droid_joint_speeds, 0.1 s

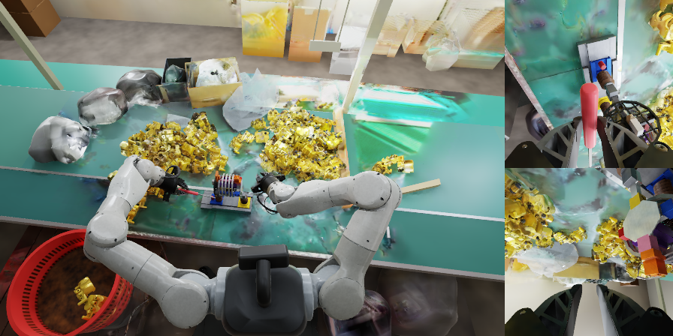R joints 41 -64 -55 -122 -47 19 35, 499 -28 308, 79 31 -53, -38 92 -2, 18. L joints -31 -35 54 -72 134 27 63, 463 295 249, 8 -51 -85, 93 -28 26, 14. Camera -119 31 1310, 54 -2 -84, -5 -100 -1

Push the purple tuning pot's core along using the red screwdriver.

[-0.01, -0.01, 0.01, 0.01, 0.01, 0.00, 0.00, 0.78, 0.46, -0.37, 0.17, -0.03, -0.02, 0.03, -0.02, 1.00]
